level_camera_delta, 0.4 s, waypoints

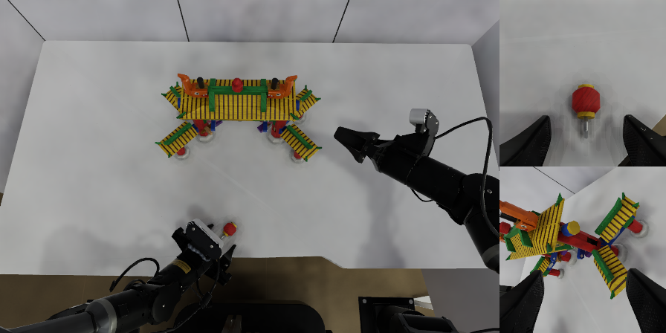R 190 551 225, -64 43 63, 65 75 15, 68. L -63 718 52, 45 73 51, 75 0 -66, 60. Camera 750, 0 96 29, 100 0 0

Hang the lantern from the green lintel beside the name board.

R500500500500500500501 L518517522502500497501
